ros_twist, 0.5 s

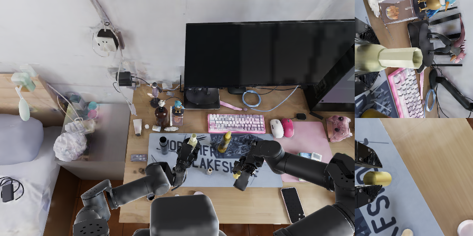R 343 -293 74, -1 0 -100, 49 87 0, 30. L 499 -75 88, 83 -34 -44, -37 -93 0, 43. Camera 38 7 1233, 46 0 -89, 1 -100 0

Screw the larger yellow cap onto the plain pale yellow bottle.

right_twist: {linear: {x: 0.067, y: 0.108, z: 0.095}, angular: {x: -0.01, y: -0.01, z: 1.60}}
right_gripper: {position: 0.015}
left_twist: {linear: {x: -0.001, y: -0.001, z: -0.002}, angular: {x: 0.00, y: 0.00, z: 0.00}}
left_gripper: {position: 0.028}
